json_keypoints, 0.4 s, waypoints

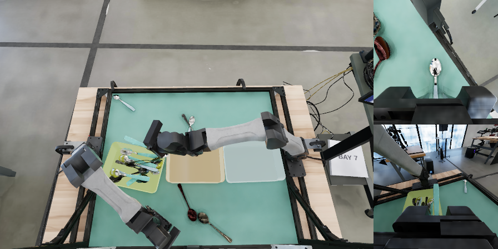R -3 174 166, 28 85 -45, 94 -34 -5, 9. L -276 170 15, -13 -16 -98, -81 59 0, 36. Camera -297 19 1019, 42 0 -91, -1 -100 -1
{"right": {"points": [-36.1, 71.9, 220.7, -16.5, 178.4, 167.1, 10.6, 168.8, 165.5]}, "left": {"points": [-261.5, 189.4, 132.8, -299.2, 186.3, 15.5, -253.8, 153.1, 15.2]}}

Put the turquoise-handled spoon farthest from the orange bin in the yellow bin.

{"right": {"points": [-64.7, 111.5, 191.7, -48.3, 217.9, 137.6, -29.0, 212.8, 137.2]}, "left": {"points": [-261.3, 189.3, 132.8, -299.4, 186.5, 15.5, -253.6, 153.0, 15.2]}}
